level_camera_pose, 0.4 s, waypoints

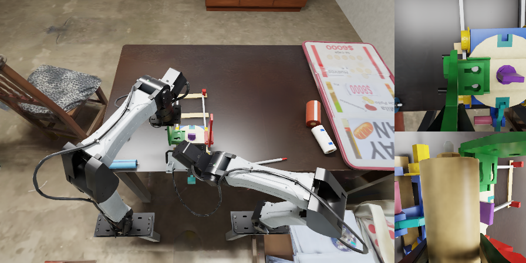R -13 693 322, -24 73 64, -3 -67 74, 36. L -96 632 414, 0 97 26, 100 1 -1, 8. Camera 843, 1 86 51, 100 -2 0
R497673331476573564497433574036 L476658353500597526600501499008

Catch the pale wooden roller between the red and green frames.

R495670332473568568499429571000 L476658354500597526600500499000
